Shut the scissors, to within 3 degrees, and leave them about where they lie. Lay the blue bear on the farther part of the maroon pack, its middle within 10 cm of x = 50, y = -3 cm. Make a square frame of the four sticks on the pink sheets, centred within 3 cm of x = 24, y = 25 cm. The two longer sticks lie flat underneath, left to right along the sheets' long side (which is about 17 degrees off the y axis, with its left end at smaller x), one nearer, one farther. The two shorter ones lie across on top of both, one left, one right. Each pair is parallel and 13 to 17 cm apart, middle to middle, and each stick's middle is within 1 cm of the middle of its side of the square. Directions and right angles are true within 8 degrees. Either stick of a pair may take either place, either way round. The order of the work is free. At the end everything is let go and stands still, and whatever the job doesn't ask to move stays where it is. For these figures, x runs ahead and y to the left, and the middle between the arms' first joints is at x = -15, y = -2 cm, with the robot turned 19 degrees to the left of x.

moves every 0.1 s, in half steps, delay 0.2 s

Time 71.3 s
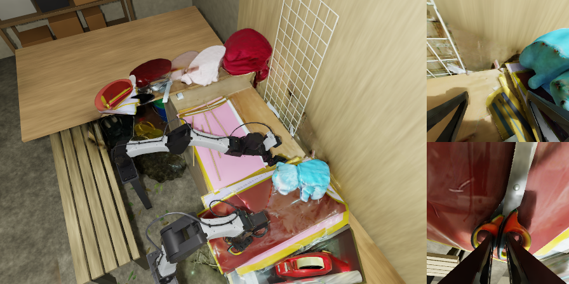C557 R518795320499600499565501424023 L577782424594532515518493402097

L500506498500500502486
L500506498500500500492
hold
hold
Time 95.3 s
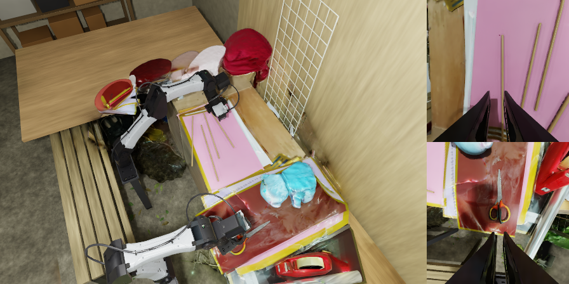C557 R510754316534591522553501415015 L505774466535590474413520455024

L502492498
L502492498
L502490500
R500502500500500500540 L499508506505500505500
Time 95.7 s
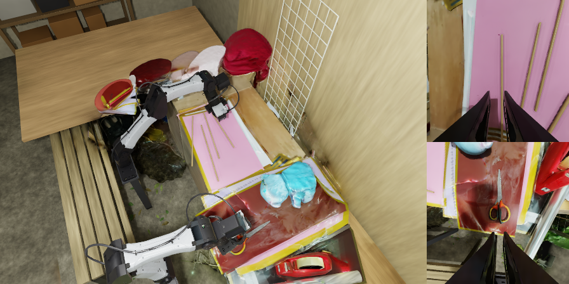C557 R510754316534591522553501415015 L505774466534590474413520455024

R500502502500500500540 L499522515510498510500
R500502500500500500540 L498558529521498520500
R500502500500500500540 L496594540529496531500
R500502500500500500535 L490612531521496532500
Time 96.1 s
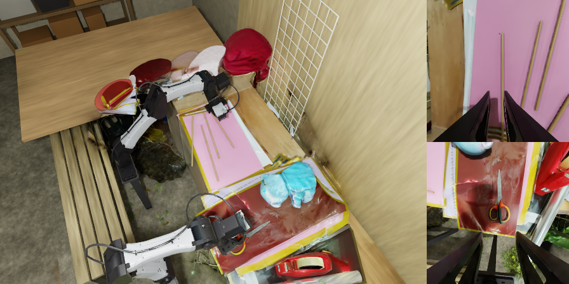C557 R511754316534591522553501415059 L505774467534591476413521455024

R500502500500500500515 L486612521513498532500
L487582515509498521500
L491556514505498515500
L494534511504498509500
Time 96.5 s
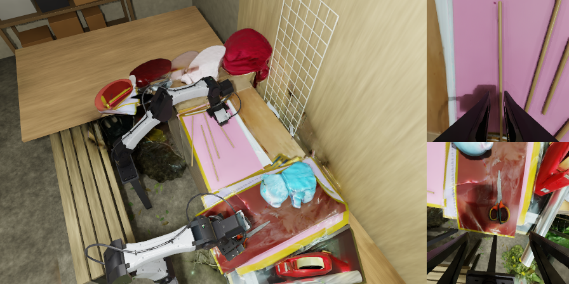C557 R511754316535591523553501415098 L505787470523596483411513456024

L495530507504500507500
L495528505504500507500
L495526505504500507500
L493526506502500508500
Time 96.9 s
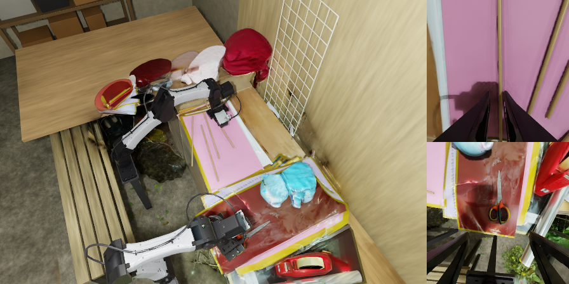C557 R511754316535591523553501415098 L504790470521596484411512455024

L493526504502500508500
L495524503502500508500
L497516503
L498506502
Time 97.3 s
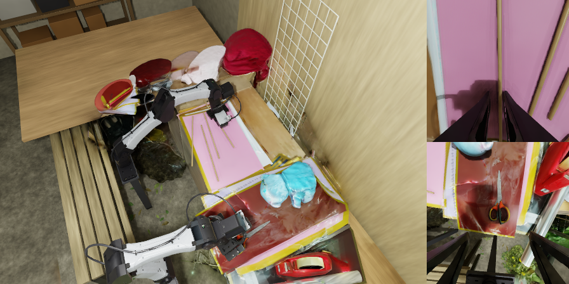C557 R511754316535591523553501415098 L504791471520597485411511455024

hold
hold
hold
hold
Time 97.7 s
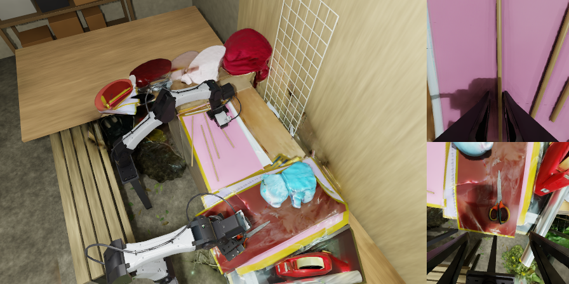C557 R511754316535591523553501415098 L504793471518597486411510455024

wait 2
L498502498500500500476
L498502498500500500476
L500502498498500500491
hold
L502484500501500496500
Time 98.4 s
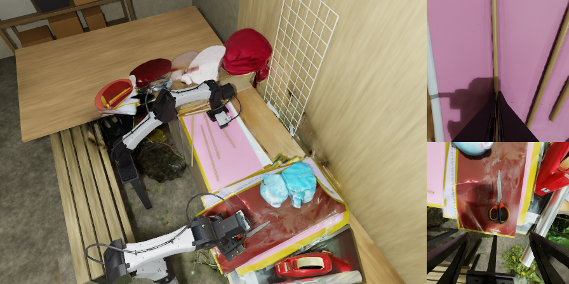C557 R511755316534591522553501415098 L504793471518597486411510455005

L504466501503500493500
L516430490507502484496
L530396479511502477496
L563392433514506470496
L599396397515508464496
L617422367513508465496
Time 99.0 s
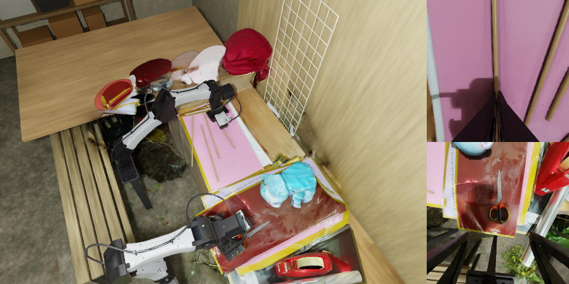C557 R511755316534591522553501415098 L504792470518597486411510456005

L621450358509508467496
L607482377507504476496
L595502400506500480496
L568530445504496489496
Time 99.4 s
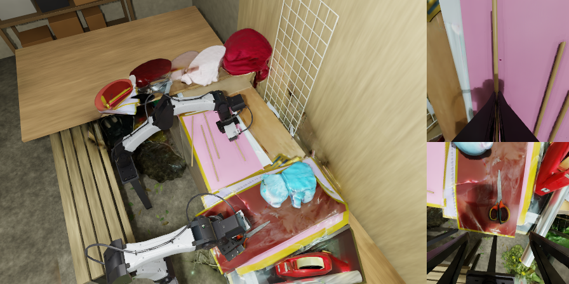C557 R511755316534591522553501415098 L518784448528595489409522465005

L537550484502492498496
L517540511500490500496
L514518519501492496496
L516498517503494493496
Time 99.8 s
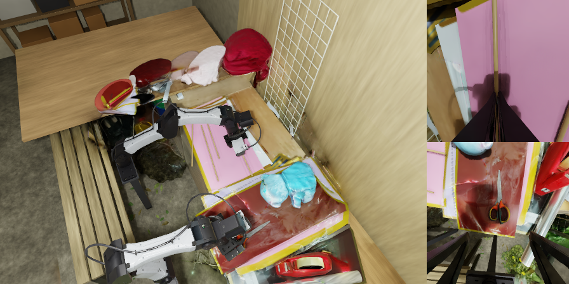C557 R511755316534591522553501415098 L527790432529595489408525469005

L516498517501494494496
L516498517501494494496
L516498517501496494496
L514498516501496494496
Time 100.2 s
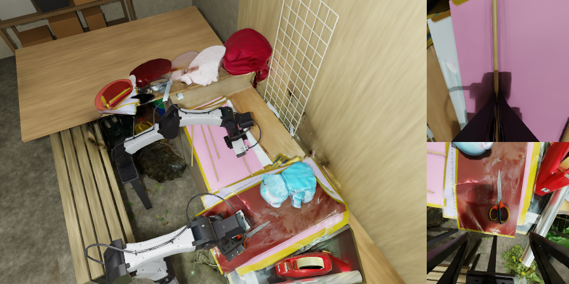C557 R511755316534591522553501415098 L527792432528595489408523467005

L514498516501496494496
L511498514501496494496
L511498512
L506498509
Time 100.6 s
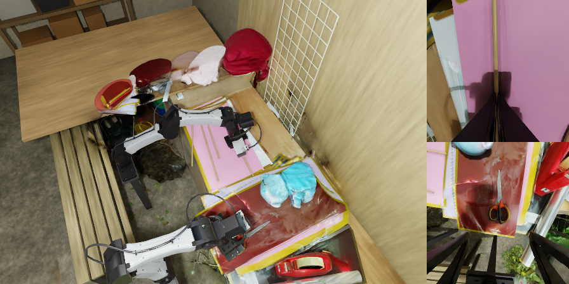C557 R511755316534591522553501415098 L528792433529595490409524466005

L503498503
hold
L499498494
L499498494
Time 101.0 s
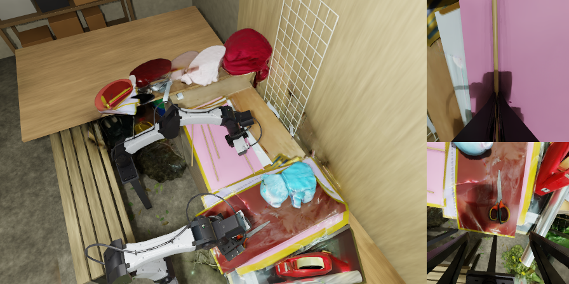C557 R511755316534591522553501415098 L529792435531595491410526465005

L499498494
L499498494
L499498496
L499498496
L499500496
L499500496
L499498496500502500516
L499498496500502500516
L499484496500502498513
L500472498501502496500
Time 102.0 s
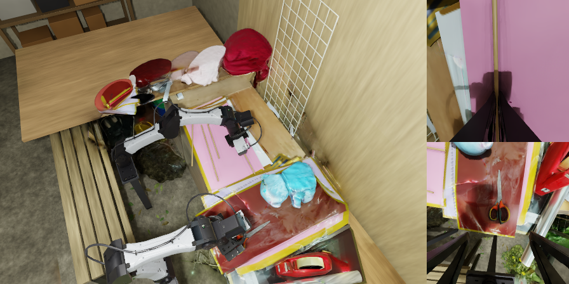C557 R511755316534591522553501415098 L530792435532594491410527465013

L502442498502502491500
L504414499503502485500
L465400479496506489500
L424388461488512490500
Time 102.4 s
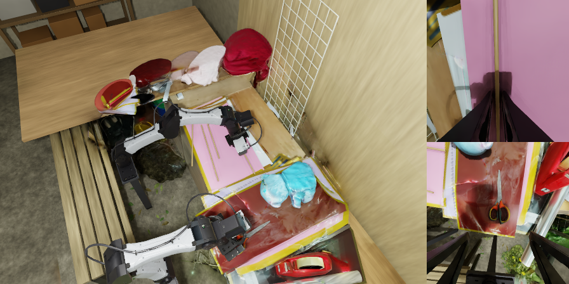C557 R511755316534591522553501415098 L530792435532594490410527465019

L386394445479518496500
L378404436474522495500
L387426440472522496500
L390448444473522500500
